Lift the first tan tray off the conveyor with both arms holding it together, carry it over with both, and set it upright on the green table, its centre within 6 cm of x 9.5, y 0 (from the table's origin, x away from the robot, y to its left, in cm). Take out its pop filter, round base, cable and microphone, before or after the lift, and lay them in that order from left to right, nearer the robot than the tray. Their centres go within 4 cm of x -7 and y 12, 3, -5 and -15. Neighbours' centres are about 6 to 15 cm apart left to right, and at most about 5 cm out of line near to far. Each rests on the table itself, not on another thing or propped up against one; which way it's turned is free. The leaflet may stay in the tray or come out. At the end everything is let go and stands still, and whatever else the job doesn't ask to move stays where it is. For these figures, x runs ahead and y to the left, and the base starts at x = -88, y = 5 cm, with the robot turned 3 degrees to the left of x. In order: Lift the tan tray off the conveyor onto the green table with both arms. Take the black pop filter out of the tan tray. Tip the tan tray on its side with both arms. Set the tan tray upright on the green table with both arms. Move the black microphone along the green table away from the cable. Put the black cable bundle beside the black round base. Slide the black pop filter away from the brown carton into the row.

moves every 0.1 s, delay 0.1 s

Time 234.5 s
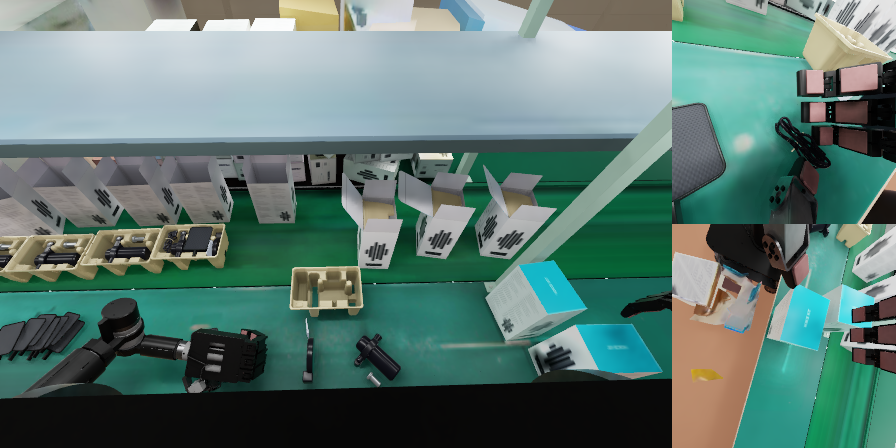C552 R670652285414546523544544578100e700539237 L437726301538576447420498440009e353646247 E500552

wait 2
L500494500
L500488500
L499479500
L499471500
L499483500
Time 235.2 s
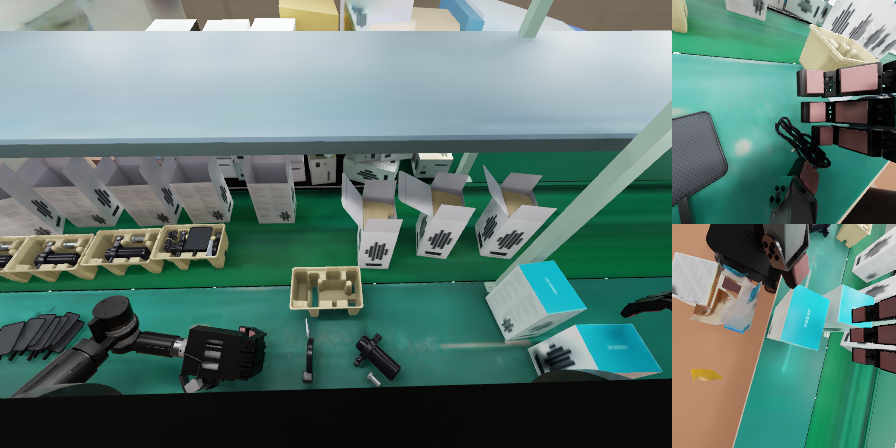C552 R670652285414546523544544578100e700539237 L437718301538576447420498440009e350645245 E500552

L500497500
hold
hold
L507487500500495497500
L513473500500491493500
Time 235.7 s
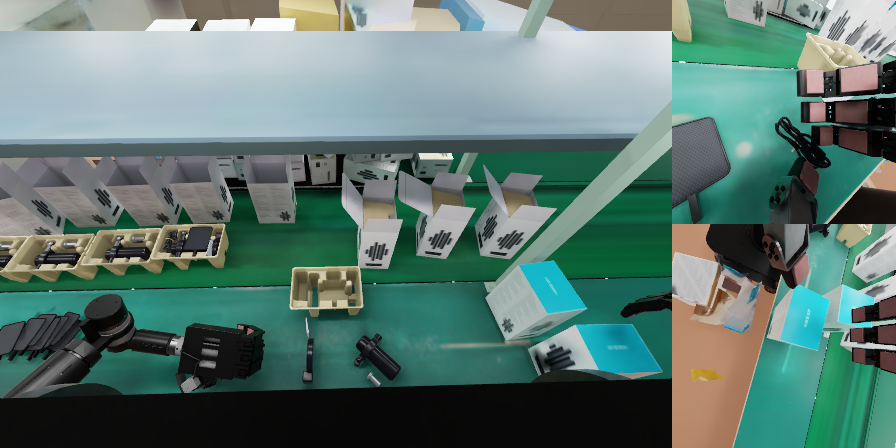C552 R670652285414546523544544578100e700539237 L437716301538576447420498440009e348644244 E500552

L515471498500490492500
L517472498500490493500
L521475497500491493500
L524478498500490494500
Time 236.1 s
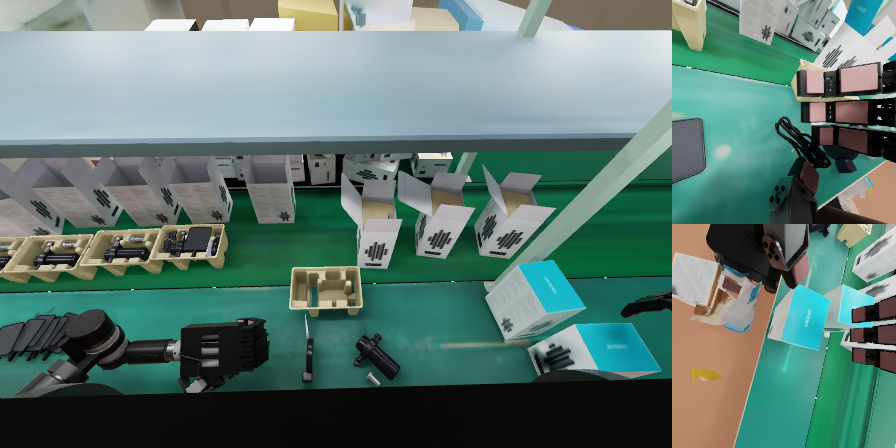C552 R670652285414546523544544578100e700539237 L445702301556571456432508427009e347644232 E500552

L520486498500493496500
L515494497500497498500
L513496499500497499500
L513495499500497498500
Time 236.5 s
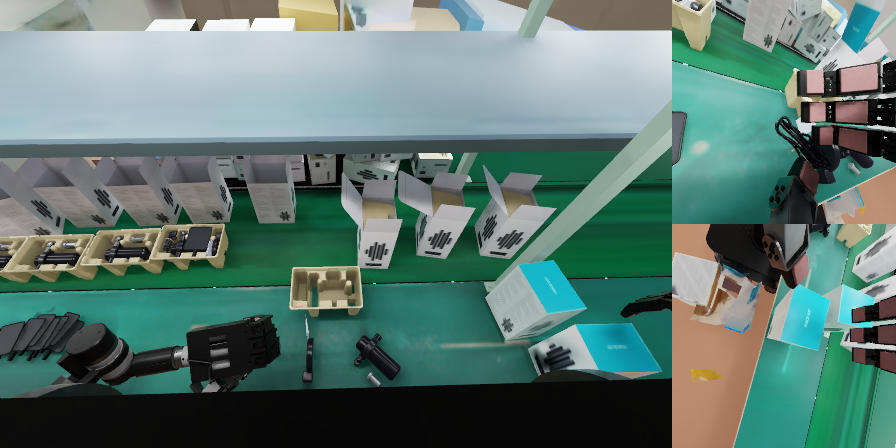C552 R670652285414546523544544578100e700539237 L453697301563568462440511421009e350646226 E500552

L513495498500497498500
L513495498500497499500
L513497499500497499500
L514498499500497499500
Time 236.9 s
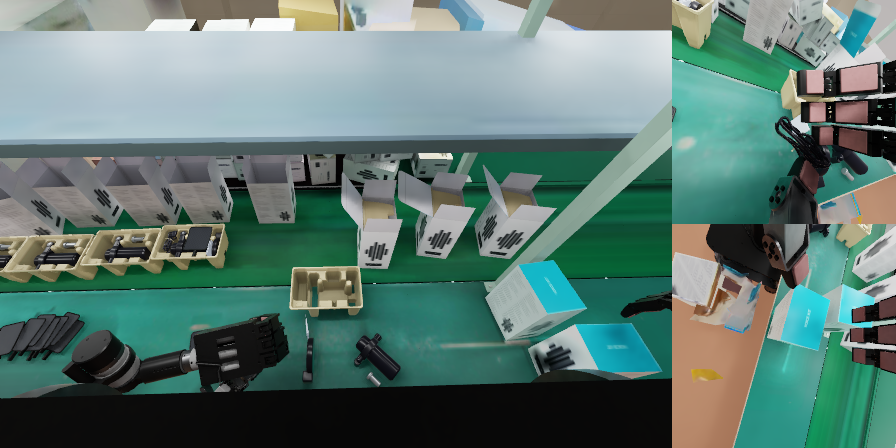C552 R670652285414546523544544578100e700539237 L459695301566566465444513418009e353647223 E500552

L514497498500497499500
L514497498500497499500
L514498499500497499500
L514498499
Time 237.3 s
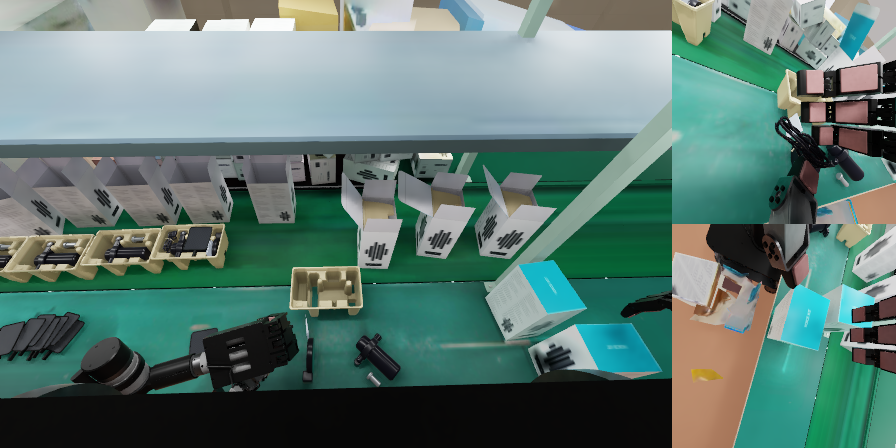C552 R670652285414546523544544578100e700539237 L465694301569566469448514415009e357648220 E500552

L513498499500498499500
L513498499500497499500
L514498498500497499500
L514498498500497499500
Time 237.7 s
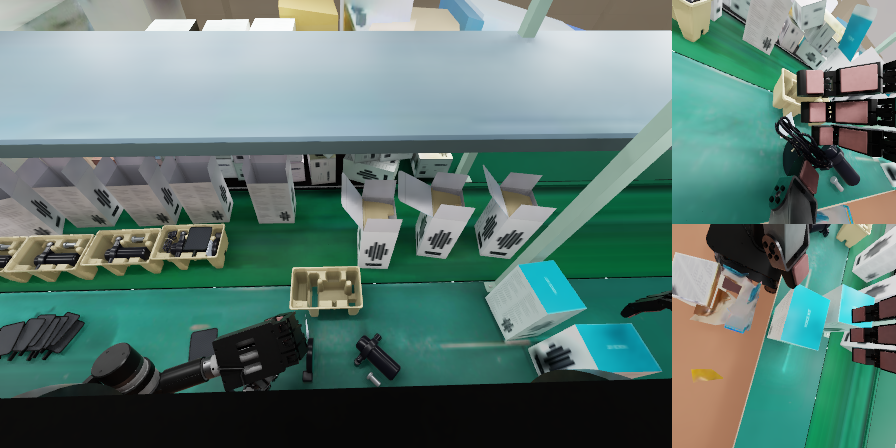C552 R670652285414546523544544578100e700539237 L471693301571565472452514414009e362649219 E500552

L514499498500497499500
L514499499
L514498499499498500500e507502499
L514498499500497500500
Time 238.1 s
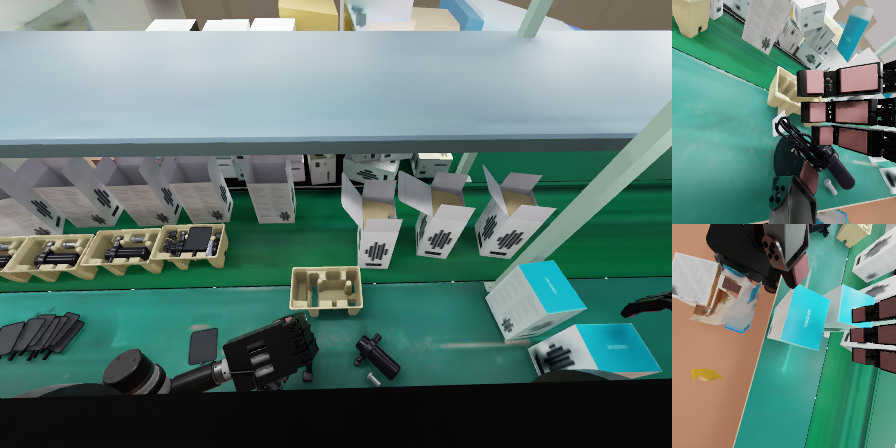C552 R670652285414546523544544578100e700539237 L476693300572564474455515412009e366650217 E500552

L508499499
L508500499499498499500
L512500500500497500500
L514500499500497500500
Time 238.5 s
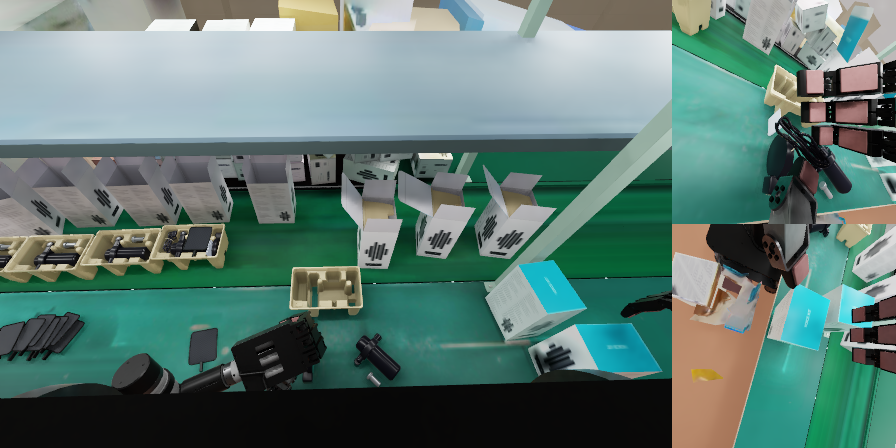C552 R670652285414546523544544578100e700539237 L481693300573564477459515410009e370651216 E500552

L514500498
L514500498499498500500
L514500499500497500500
L511500499500498500500
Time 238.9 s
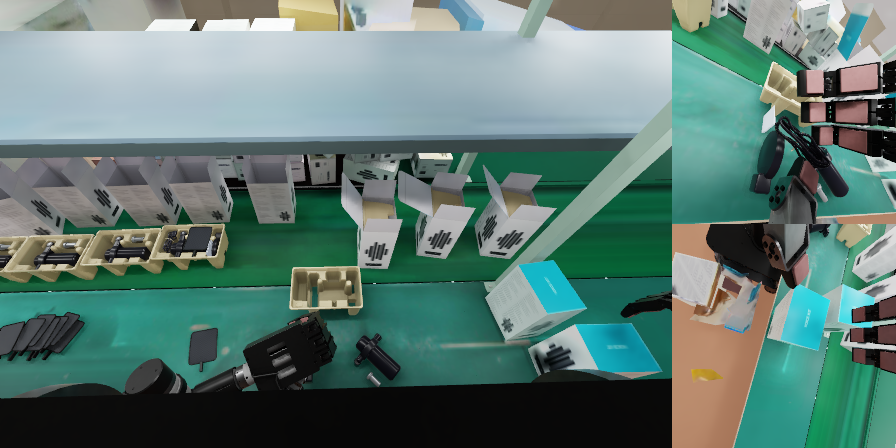C552 R670652285414546523544544578100e700539237 L487693300574564480462515409009e375651214 E500552

L510502499499498501500
L512503500499497501500
L514503499499497501500
L514504499499497501500
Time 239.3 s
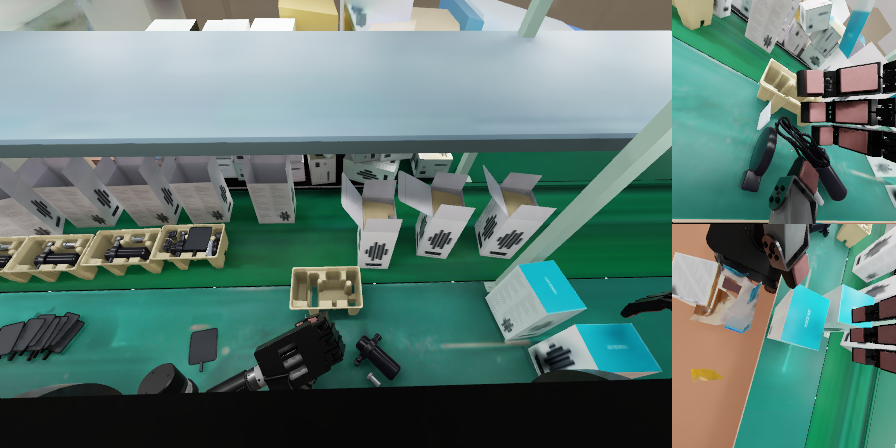C552 R670652285414546523544544578100e700539237 L492694300574565482466513407009e381652213 E500552

L514504499499497501500
L511503499
L509504500499498502500
L510508501499498503500e517499495
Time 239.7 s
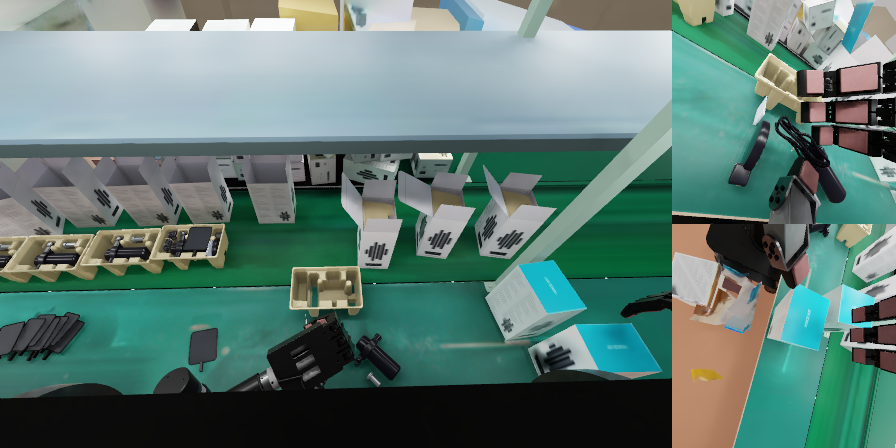C552 R670652285414546523544544578100e700539237 L497696300573566484470511405009e387652212 E500552

L511508500499498502500e519498494
L510508500499497502500
L509507499499498502500
L507509499
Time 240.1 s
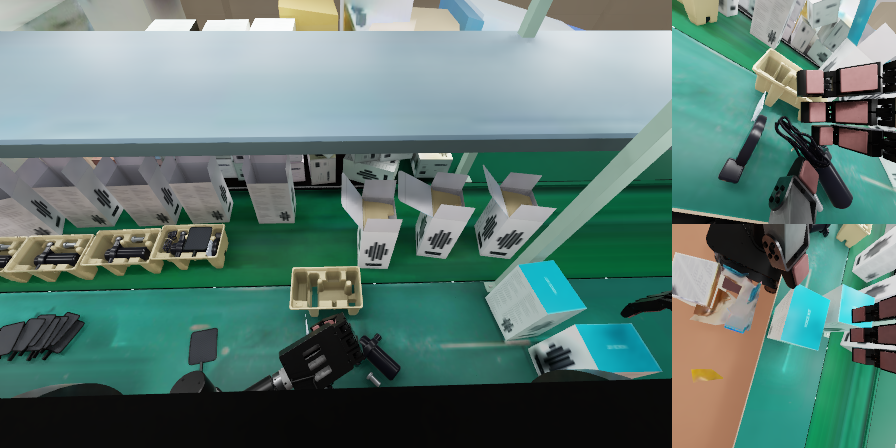C552 R670652285414546523544544578100e700539237 L501699301571569486473509404009e393651211 E500552

L505512500499499502500
L504513501498499502500
L505512500498499502500
L504510500e513498498
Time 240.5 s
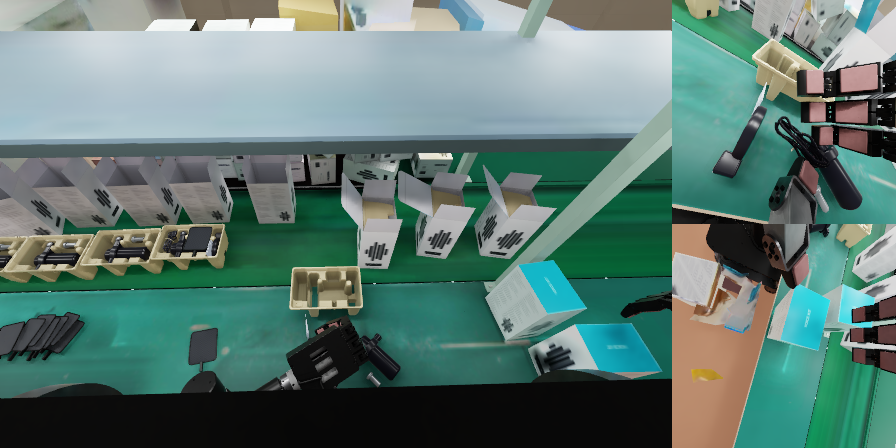C552 R670652285414546523544544578100e700539237 L503705301569571486474506404009e397651212 E500552

L503510500499500501500e512498498
L501513500499499502500
L500513501499500502500
L501512500498500501500
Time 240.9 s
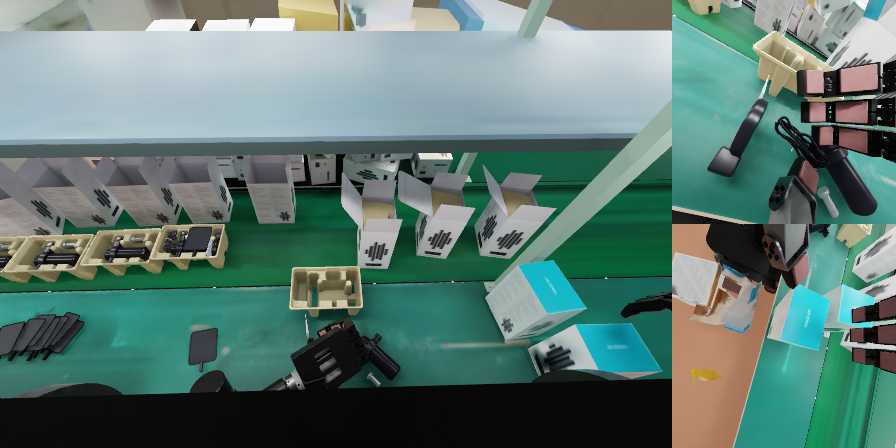C552 R670652285414546523544544578100e700539237 L504710301567572485475504403009e401650212 E500552

L501511501500500502500
L501508501
L500507501499500501500e509498499
L500509500e510497498
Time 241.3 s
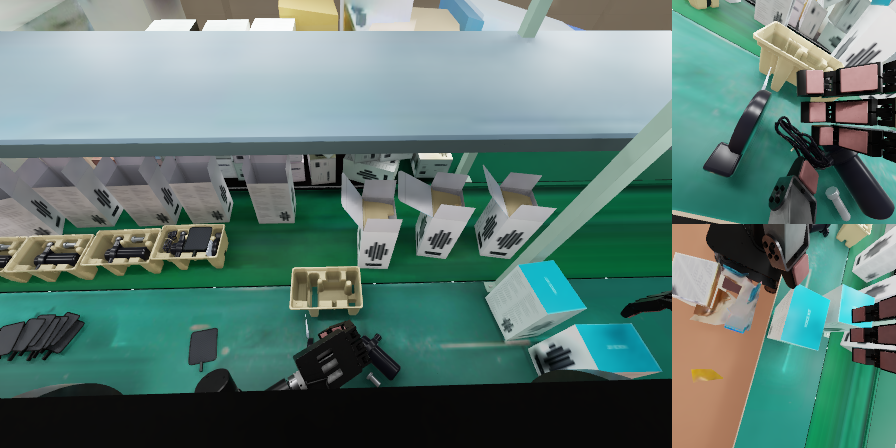C552 R670652285414546523544544578100e700539237 L504714301566574484474502403009e403650213 E500552

L500508500
L500507500499499501500
L500507500
L500506500
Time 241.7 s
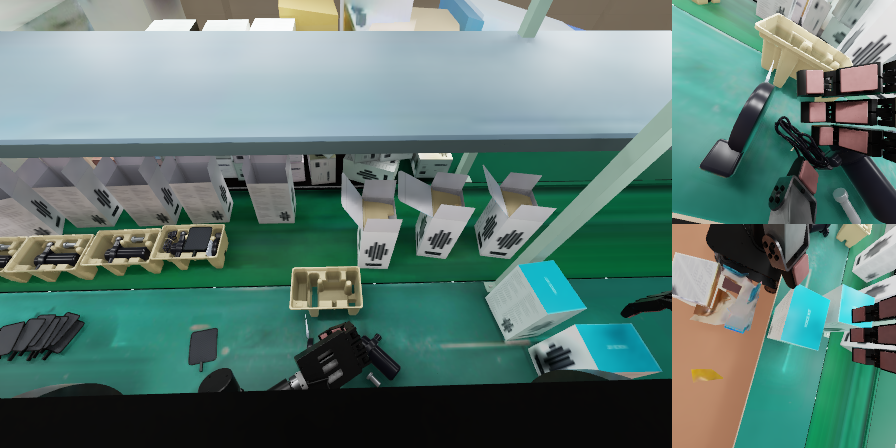C552 R670652285414546523544544578100e700539237 L504718301565574484475501403009e406650213 E500552

L500505501499500501500
L500504501
L500504500
L500504500
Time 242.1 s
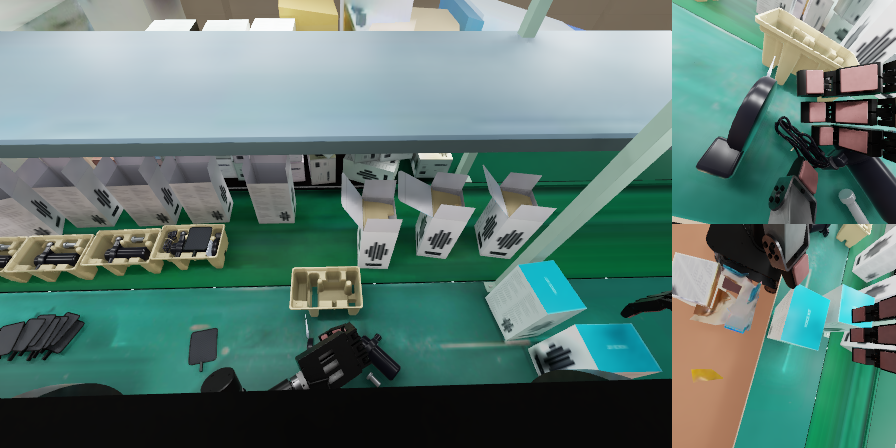C552 R670652285414546523544544578100e700539237 L504721301564575483475500403009e407650214 E500552

L500503500
L500503500e507498499
L500503501499500501500e507498499
L501503500
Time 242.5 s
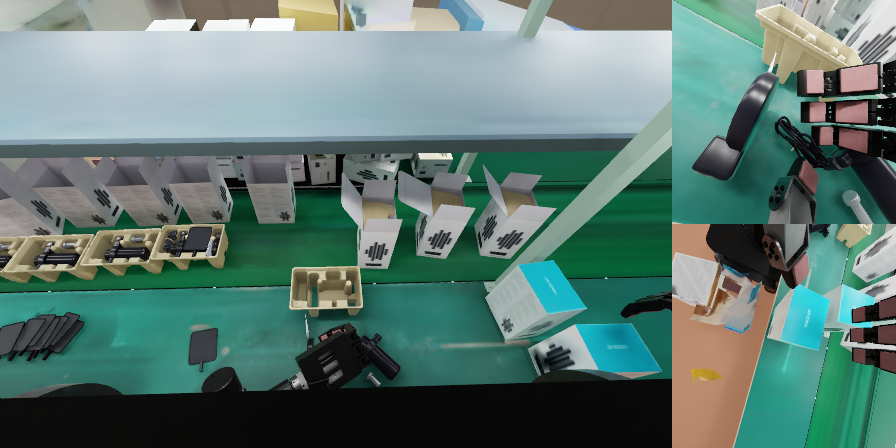C552 R670652285414546523544544578100e700539237 L504722301564575483475499403009e409649214 E500552

L501502500
hold
L500501501
L500502501
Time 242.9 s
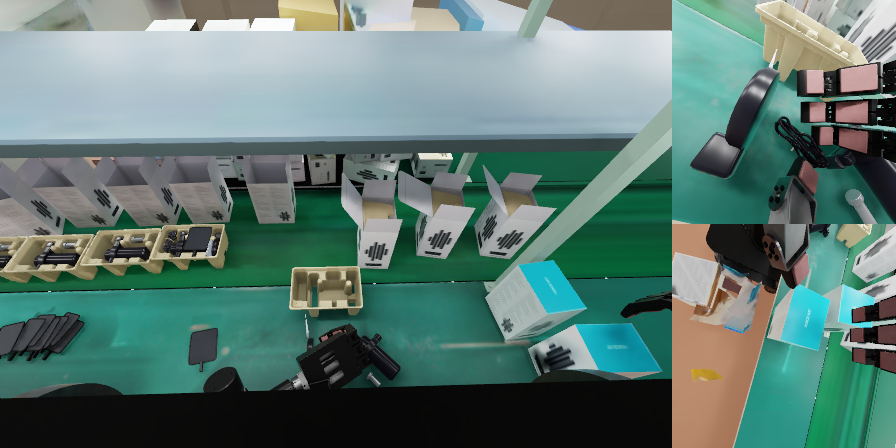C552 R670652285414546523544544578100e700539237 L504723301563575482475499403009e409649214 E500552

hold
L500501500
L500502500
L500502500
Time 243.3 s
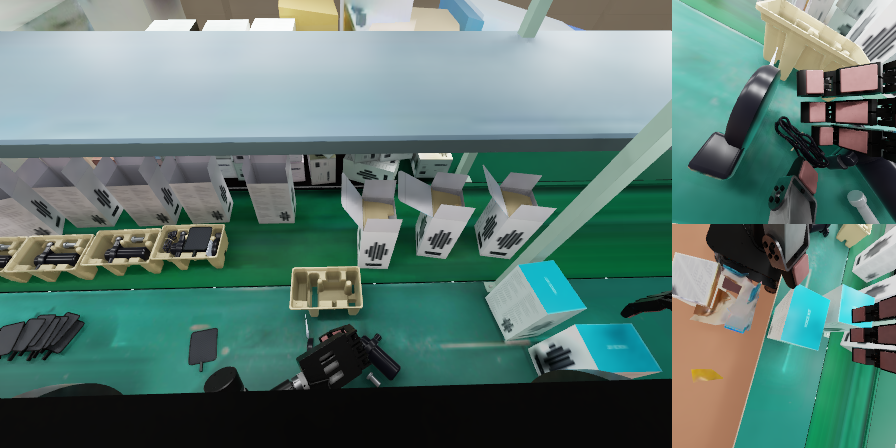C552 R670652285414546523544544578100e700539237 L504724301563575482475499403009e410649215 E500552

L500502500
L500502501
L501502501
Le506498499
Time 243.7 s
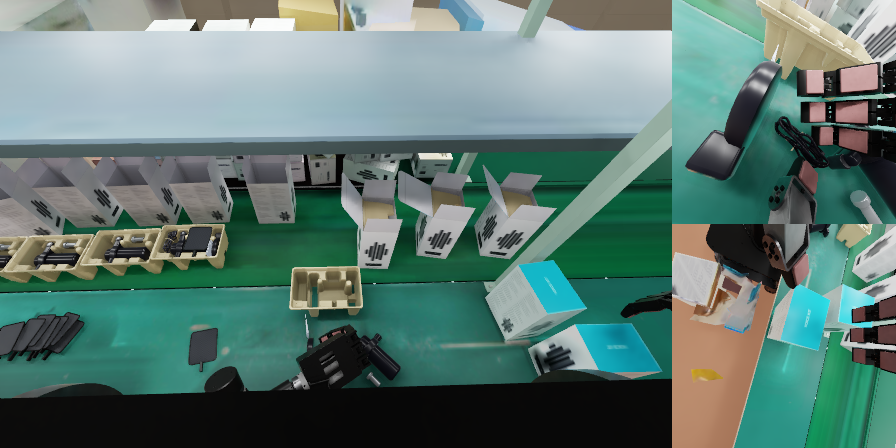C552 R670652285414546523544544578100e700539237 L504725301563575482475499403009e410649215 E500552

Le505498498
hold
hold
hold
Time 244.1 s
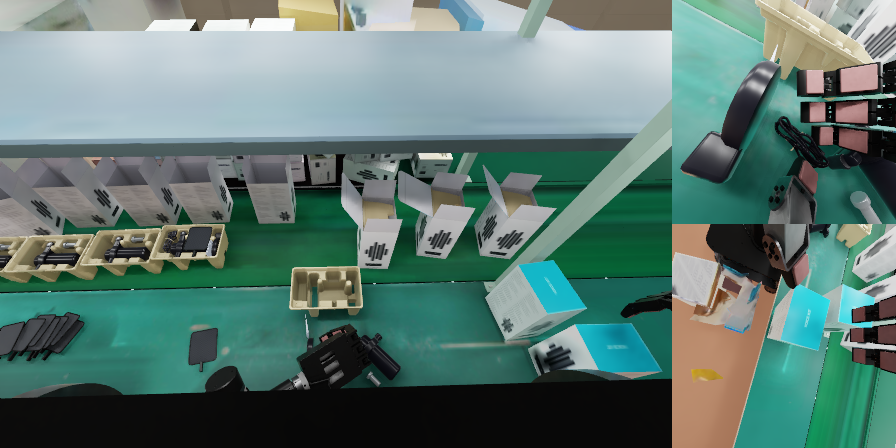C552 R670652285414546523544544578100e700539237 L504725301563575483475499403009e411648215 E500552

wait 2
L500501500
L500502500
L499501498500500500536
L498500496500500500536
L499490497500500499509
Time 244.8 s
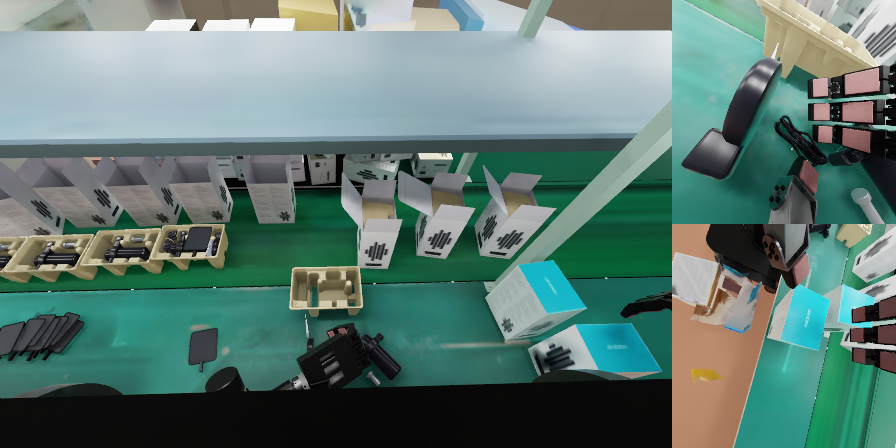C552 R670652285414546523544544578100e700539237 L504726301563575482475499403039e411648215 E500552

L500481499
L498477500502500499500
L498473500503500497500
L495469500503501495500
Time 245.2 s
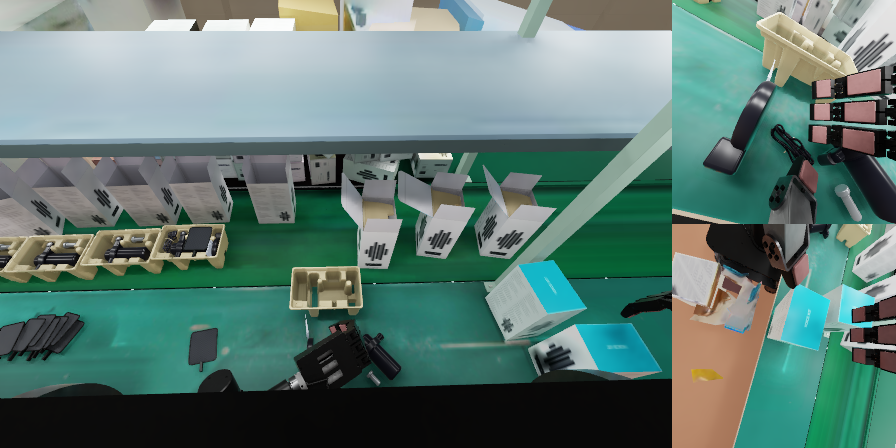C552 R670652285414546523544544578100e700539237 L504717300565574484475501403043e408648210 E500552

L492467500504501493500
L486469501505501493500
L480471502504502493500
L482483502502503496509
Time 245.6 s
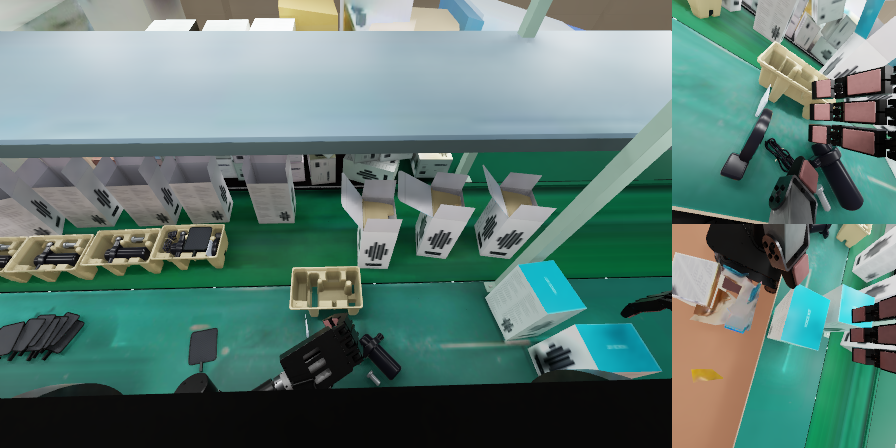C552 R670652285414546523544544578100e700539237 L499702300572568487473510404043e402648205 E500552

L485494502501502499509
L487495503501502499500
L487496503
L486496503501502499500
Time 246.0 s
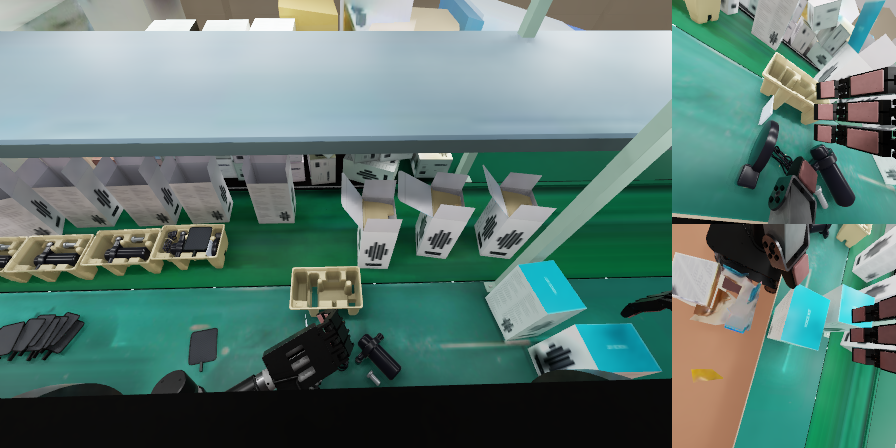C552 R670652285414546523544544578100e700539237 L493698301574565485470512405052e395649205 E500552

L487495502
L492497503
L491499502500502500509
L487500502500503500509
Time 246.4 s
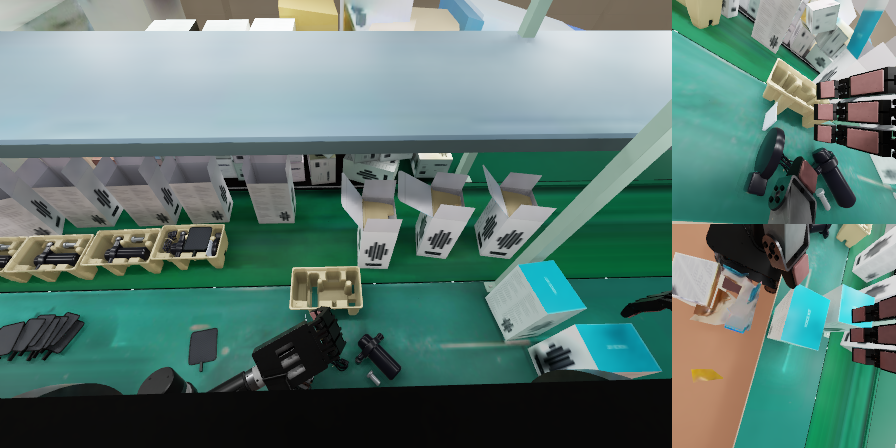C552 R670652285414546523544544578100e700539237 L488697301574565483468513406055e390650206 E500552

L486500504501502500500
L486499503500502500500
L486499503500502500500
L486499504501502500500
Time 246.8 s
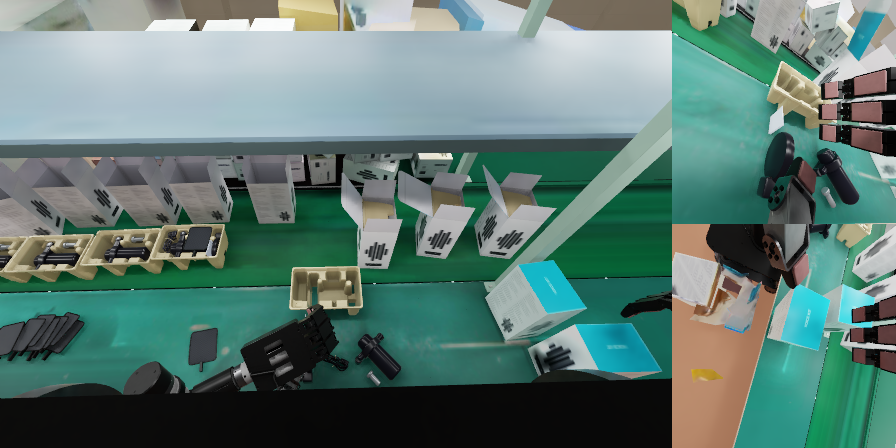C552 R670652285414546523544544578100e700539237 L483696302574564481465513407061e385650207 E500552

L486499503500502500500
L489500503500502500500
L489500503500502500510
L487500503500502500510
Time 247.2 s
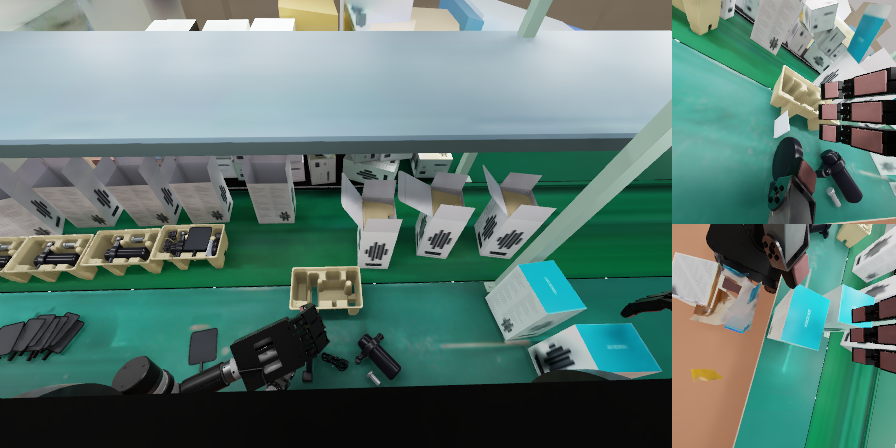C552 R670652285414546523544544578100e700539237 L477696303574564478462513409064e380650209 E500552

L486500503500502500500
L486500503500502500500
L486500504501502500500
L486500504500503500500
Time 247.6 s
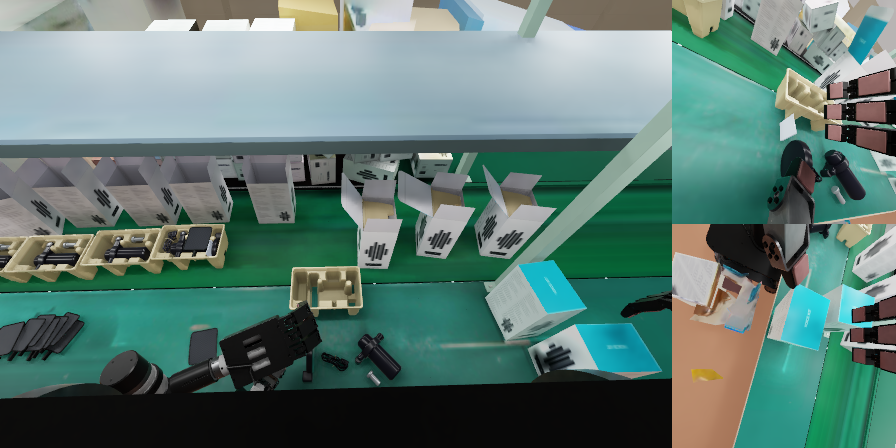C552 R670652285414546523544544578100e700539237 L472696304573564476459513410070e376650211 E500552

L486500503
L487500504500502500500
L487500503500503500510
L486500504501502501510
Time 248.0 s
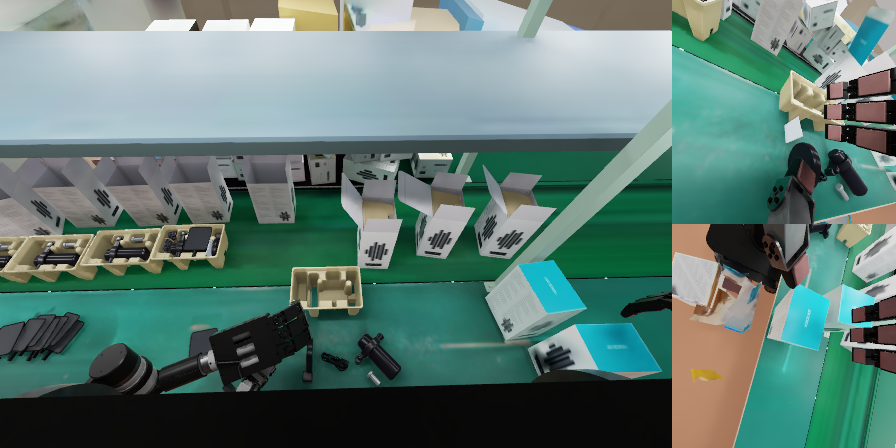C552 R670652285414546523544544578100e700539237 L466696305572564472455513412074e370650214 E500552

L486500503500502501500
L486500503
L486500504500502500500
L486500503500503500500
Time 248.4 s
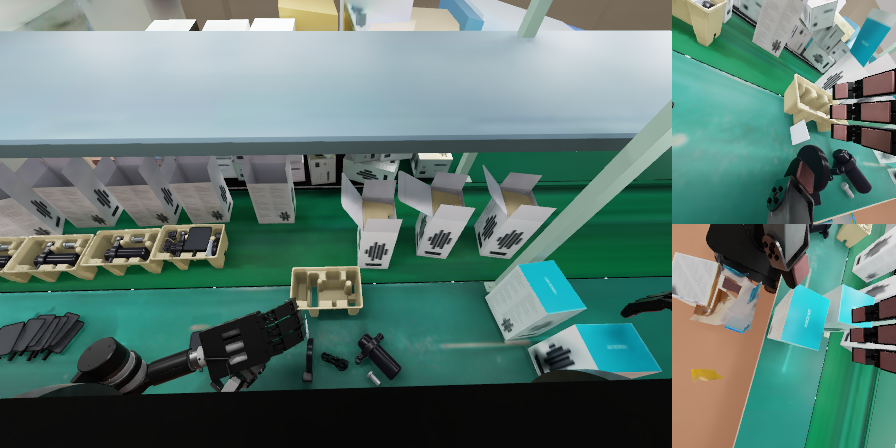C552 R670652285414546523544544578100e700539237 L460695305571564470452512413080e366649216 E500552

L486500504
L487500503500502500500
L487501503500503500509
L486501504500502501509
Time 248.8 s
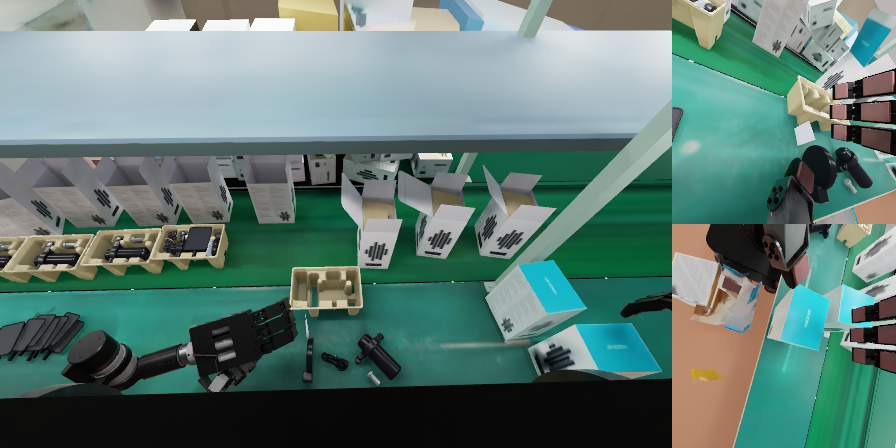C552 R670652285414546523544544578100e700539237 L454696306569564467449512415083e362649219 E500552

L486501503500502501500
L486501503
L486500504500502500500
L486501504500503500500
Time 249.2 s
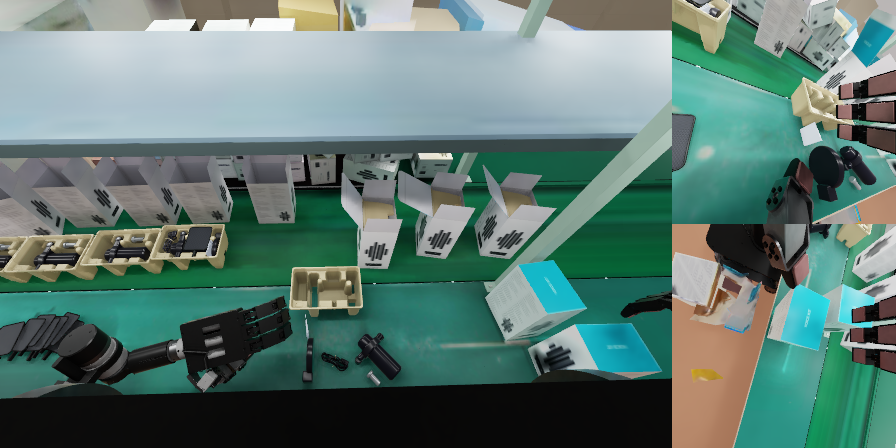C552 R670652285414546523544544578100e700539237 L448696307568564464446511417089e358648221 E500552

L486501504
L489500503500501501500
L489501503500502501500
L487502503500502501500
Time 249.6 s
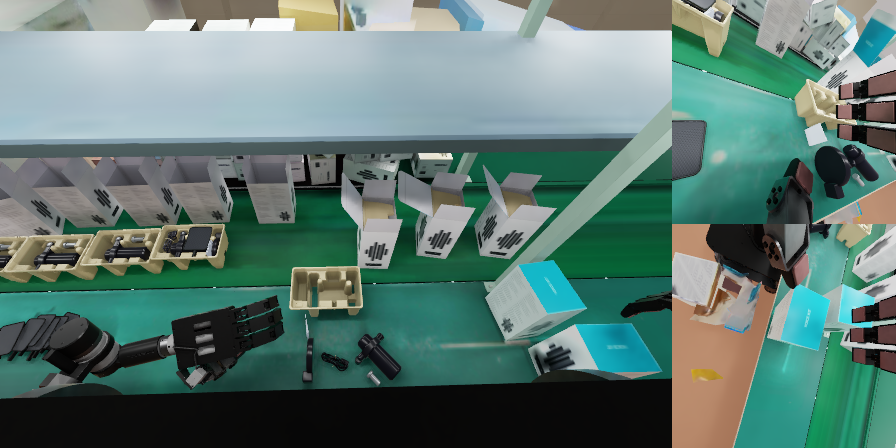C552 R670652285414546523544544578100e700539237 L443696308566565462443511418089e355647224 E500552

L486502503500502501500
L486502503500503501500
L486502504
L487502504500502501500
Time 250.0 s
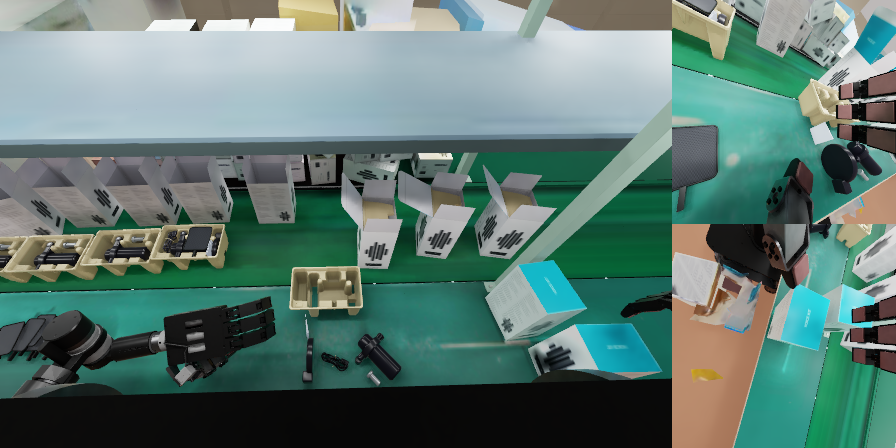C552 R670652285414546523544544578100e700539237 L437697309564565459440510421089e352646227 E500552

L487502503
L491501503500501501500
L491502502500502501500
L488503502500502501500
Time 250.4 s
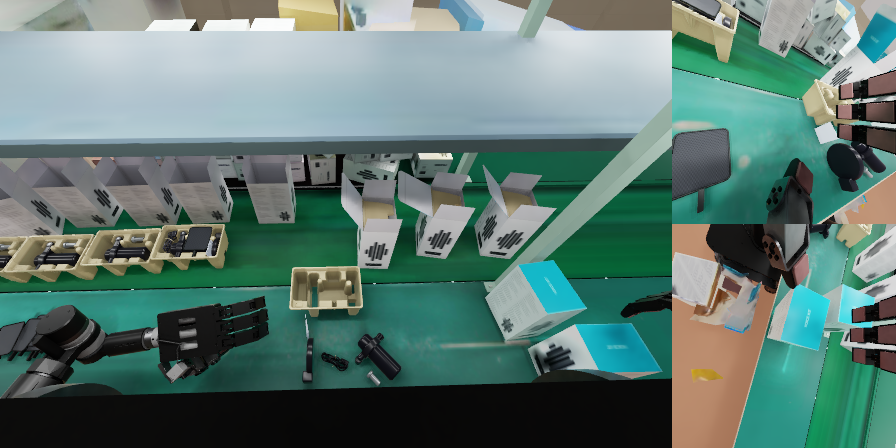C552 R670652285414546523544544578100e700539237 L433698309562566458438508422089e350645230 E500552

L486503503500502502500
L486503503
L487503504500502501500
L487503503500503502500e492496511
